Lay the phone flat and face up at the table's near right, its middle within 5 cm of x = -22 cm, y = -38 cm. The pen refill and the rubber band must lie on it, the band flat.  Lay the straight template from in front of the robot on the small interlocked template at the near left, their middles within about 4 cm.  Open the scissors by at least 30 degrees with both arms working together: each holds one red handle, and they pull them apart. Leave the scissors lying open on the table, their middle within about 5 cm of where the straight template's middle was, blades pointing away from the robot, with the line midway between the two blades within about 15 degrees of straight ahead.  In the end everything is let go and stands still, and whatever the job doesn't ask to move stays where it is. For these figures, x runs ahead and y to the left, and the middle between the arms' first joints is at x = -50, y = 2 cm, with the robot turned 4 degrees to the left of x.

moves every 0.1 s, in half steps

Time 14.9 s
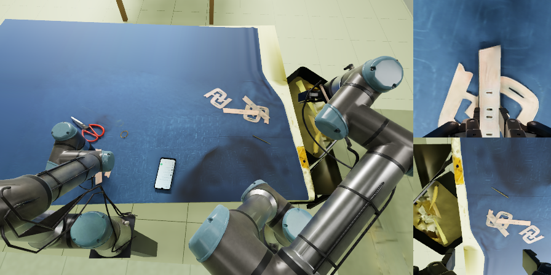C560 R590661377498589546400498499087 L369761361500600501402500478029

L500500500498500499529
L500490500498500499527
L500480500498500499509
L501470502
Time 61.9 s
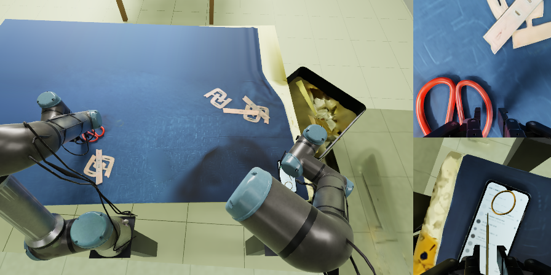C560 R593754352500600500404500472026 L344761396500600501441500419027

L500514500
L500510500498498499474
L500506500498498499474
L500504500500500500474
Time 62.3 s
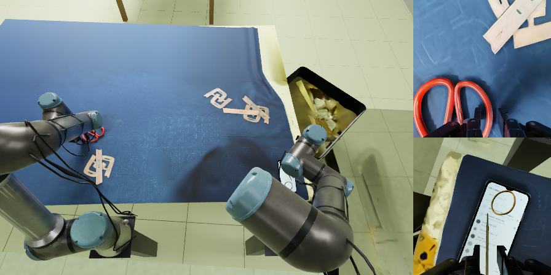C560 R593754352500600500404500472026 L344762396500600500442500419022

hold
L500500500500500500485
L500500500500500500492
L501500498500500500492
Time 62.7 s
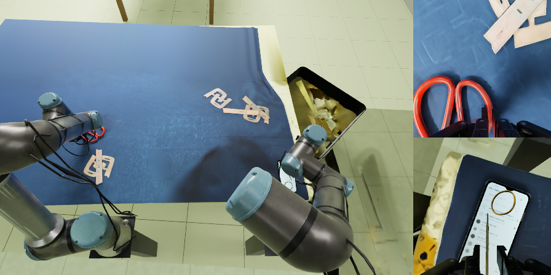C560 R593754352500600500404500472026 L344762396500600501442500419009

L501500498500500500492
L501500498
L500500500
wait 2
L500492500
L500484500
L500470500
L499458502
L499454504
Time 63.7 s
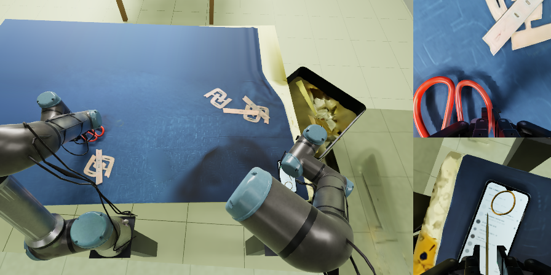C560 R593754352500600500404500472026 L344760395500600500442500419009

L499454504
L499466504
L499476504
L499486504
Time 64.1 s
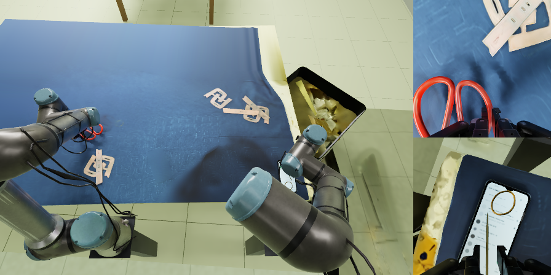C560 R593754352500600500404500472026 L344756395500600500442500419009

L499492502
L499494502
L499496502
hold
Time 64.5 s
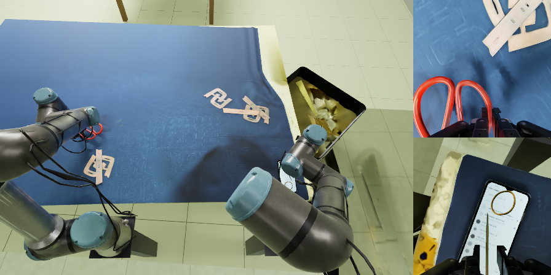C560 R593754352500600500404500472026 L344755395500600500442500419009

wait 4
L509500507
L535502524500508500492
L580502550500516500492
L634504577500528500492
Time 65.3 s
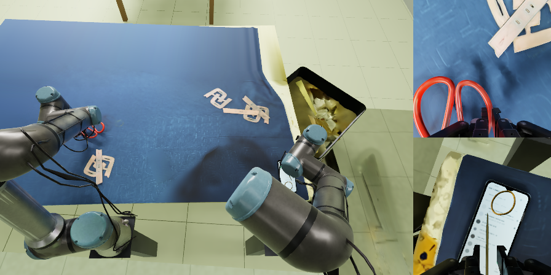C560 R593754352500600500404500472026 L348755398500600501439500420009

L694504599498538499492
L755506612498548499492
L714504588498540499492
L757506583500546500492
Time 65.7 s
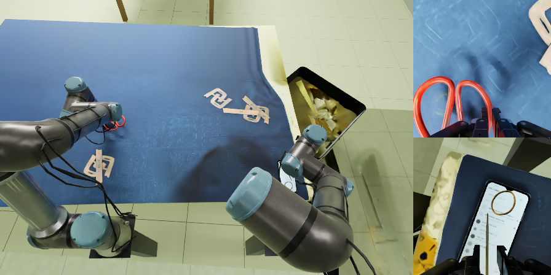C560 R593754352500600500404500472026 L369755410500600501428500430009

L692506554500534500492
L748506549500544500492
L804508536500552500492
L755506524500544500492
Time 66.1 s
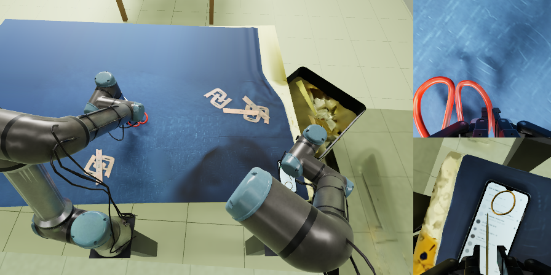C560 R593754352500600500404500472026 L402755418500600501416501446009

L804508505498550501492
L728506496498538501492
L774508474498544501492
L707506473500534500492
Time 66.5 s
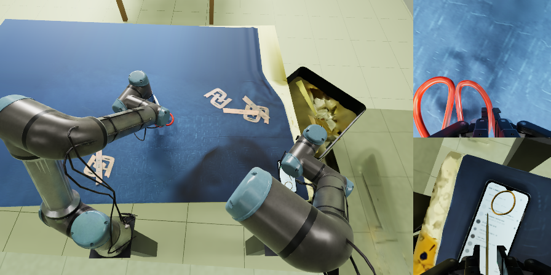C560 R593754352500600500404500472026 L430756419500600501408500461009

L755508450500542500492
L786508421500548500492
L736508430500540500492
L753508405500542500492
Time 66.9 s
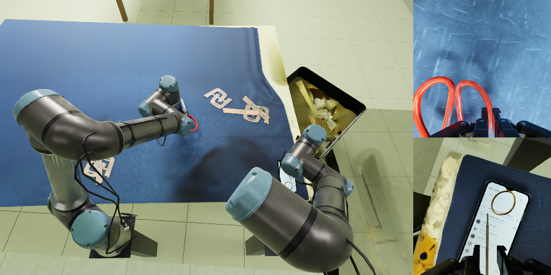C560 R593754352500600500404500472026 L464756412500600501402501480009

L746510389499542502492
L691508406499532502492
L682508400499532502492
L653508406499528502492
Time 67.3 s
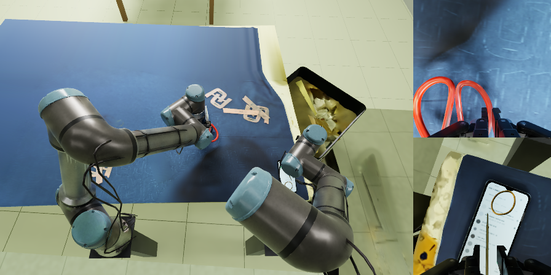C560 R593754352500600500404500472026 L487757402500600501400500493009

L622506420500524500492
L585506443500516500492
L550504462500510500492
L526504480
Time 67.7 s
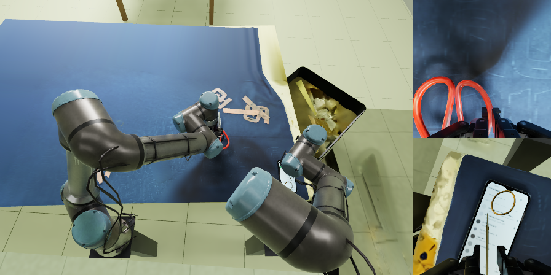C560 R593754352500600500404500472026 L502757393500600501400500503009

L513504489
L508502494
L503502497
hold
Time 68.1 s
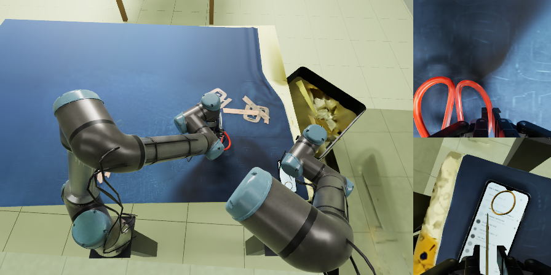C560 R593754352500600500404500472026 L503758392500600501400500503009

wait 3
R495500503499496502500
R483500516501484504500
R462498533501464511500
R435496554503442518500
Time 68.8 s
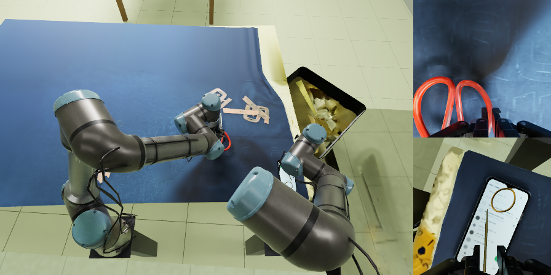C560 R591754354499600500406499466026 L503758392500600501400500503009

R405494573506420523500
R375492587508402529500
R349492594513386535500
R323492595514376537500
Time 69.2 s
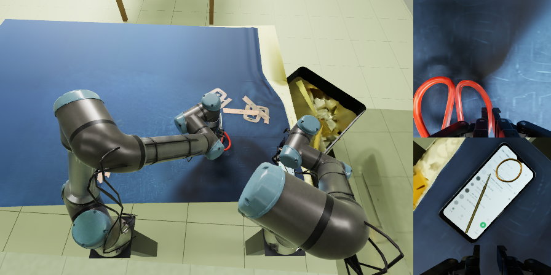C560 R578753364487599501426491433026 L503758392500600501400500503009

R304492592518368540500
R290492582519366543500
R283494569521368543500
R285494555521374543500
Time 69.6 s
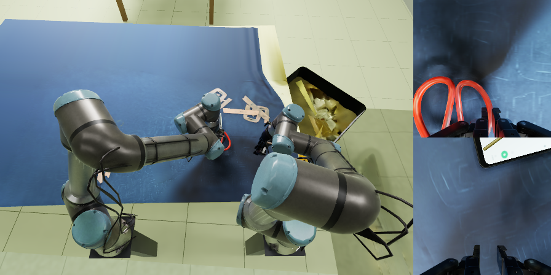C560 R554752375471596497475489404026 L503758392500600501400500503009

R295496540520386541500
R316496527518400538500
R344498514516418532500
R384500507512440524500
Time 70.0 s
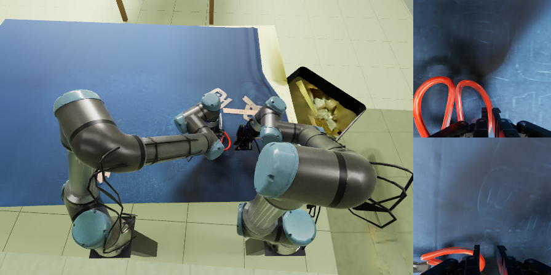C560 R533752379460591489515495401026 L503758392500600501400500503009

R425500502508462517500
R456500500504478509500
R477500500501490504500
R488500499
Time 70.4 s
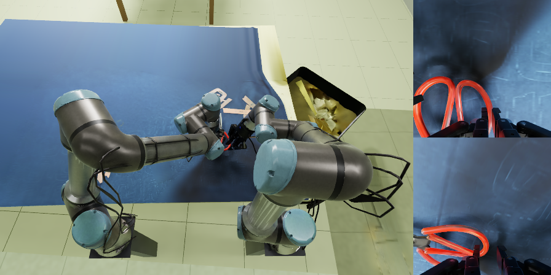C560 R524752379456589486531500405026 L503758392500600501400500503009

R494500498
R496502499
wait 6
R496510501 L502506501
R489520501 L500510500
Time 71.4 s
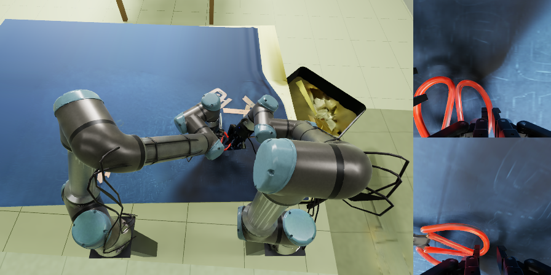C560 R523752379456588485531500405026 L503758392500600501400500503009

R485528500 L500514500
R484536498 L500518500
R484540498 L501520498
R488536497 L501516498
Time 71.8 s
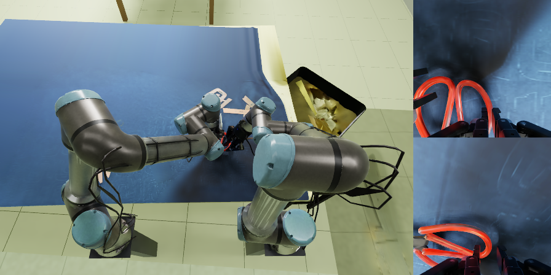C560 R522755379456588485531500405026 L503759392500600501400500503009

R490534497 L501514498
R492532498 L500512500
R494526498 L500510500
R496522499 L500508500
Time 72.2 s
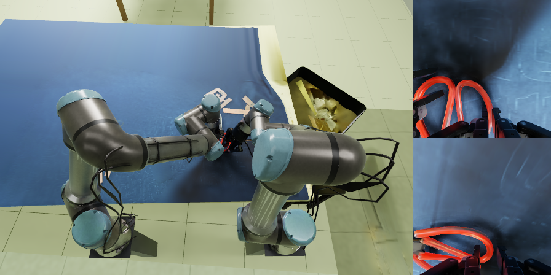C560 R521760379456588485531500405026 L503760392500600501400500503009

R497516497500500500474 L499506498
R499510498500500500474 L499506498
R499506498500500500474 L499504498
hold
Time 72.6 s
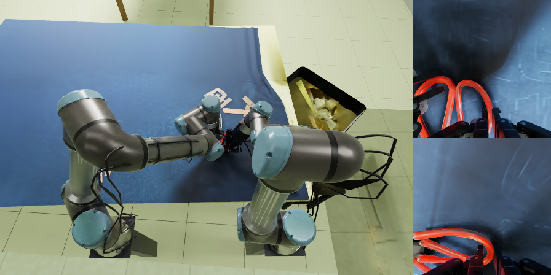C560 R520761379456589485531500405014 L503761392500600501400500503009

R499502498500498500483
R501500498500498500488
R500500500500498500488
R500500500500500500488
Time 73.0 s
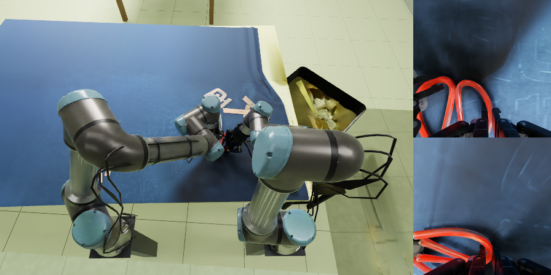C560 R520761379456588485532500405012 L503761392500600501400500503009

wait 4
R508498502500494500490 L497498503500506500492
R513498504500486500490 L494498507500514500492
R521498506500480500490 L488498511500520500492
R524496509502476501490 L487496515500524500492
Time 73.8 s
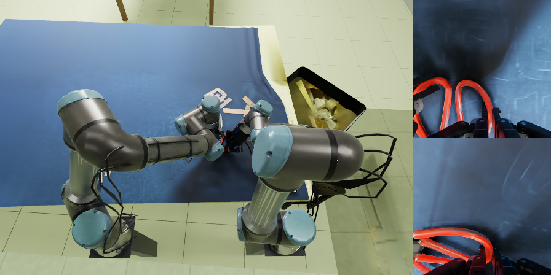C560 R522761379457588483536500407012 L502761392500600501400500508009

R526496510502474501490 L485496517500526500492
R523498508502478501490 L488496513500522500492
R523498508500480500490 L488498513500520500492
R521500508500480500490 L490498514500520500492
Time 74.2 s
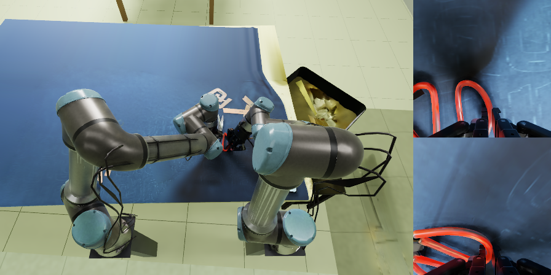C560 R524761380458588479544500410012 L501761393500600501401500517009

R520500510500482500490 L490498514500518500492
R518500509500482500490 L492500512500518500492
R518500509500484500490 L492500512500518500492
R517500507500486500490 L493500510500516500492
